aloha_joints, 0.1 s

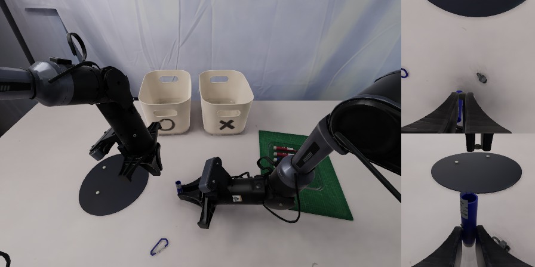R joints 35 124 -37 -47 -62 8, 252 39 50, 21 90 -38, 97 -23 -1, 12. L joints -24 102 -67 -18 60 -93, 278 108 116, -6 -26 -96, 98 -22 0, 7. Camera -9 1 493, 74 -1 -68, -1 -100 0
[-0.422, 1.779, -1.162, -0.322, 1.055, -1.616, 0.07, 0.606, 2.160, -0.648, -0.812, -1.085, 0.142, 0.12]

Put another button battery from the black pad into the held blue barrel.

[-0.496, 1.769, -1.211, -0.316, 1.105, -1.711, 0.00, 0.599, 2.172, -0.656, -0.819, -1.104, 0.148, 0.00]
